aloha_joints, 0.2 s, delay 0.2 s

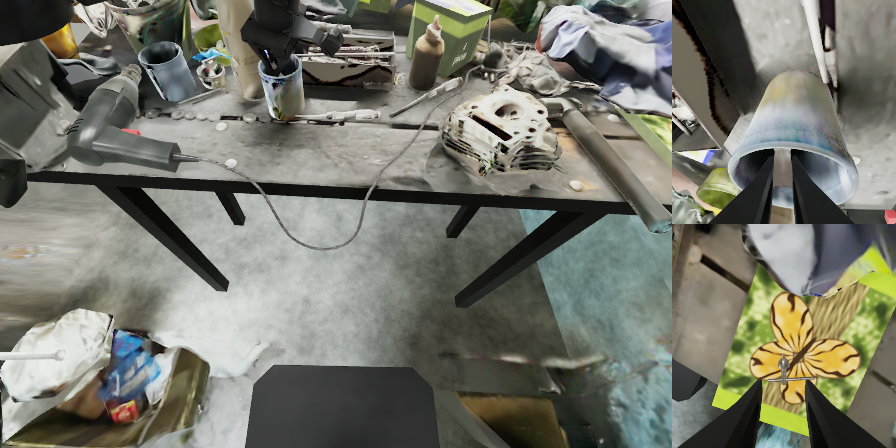R joints -82 67 85 -38 -82 58 64, 573 -609 111, 26 13 -96, 50 -87 2, 32. L joints 90 -13 -102 45 52 -70 -56, 709 137 77, 18 18 -97, -95 30 -12, 14. Torso joints 12. Base. Camera 214 22 394, 50 1 -87, 2 -100 0
[1.573, -0.223, -1.773, 0.781, 0.908, -1.216, -0.983, 0.14, -1.437, 1.168, 1.485, -0.667, -1.424, 1.019, 1.122, 0.32, 0.012, 0.000, 0.000, 0.000]

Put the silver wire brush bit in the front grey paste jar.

[1.567, -0.223, -1.765, 0.781, 0.903, -1.215, -0.978, 0.00, -1.437, 1.168, 1.485, -0.667, -1.424, 1.019, 1.122, 0.33, 0.012, 0.000, 0.000, 0.000]
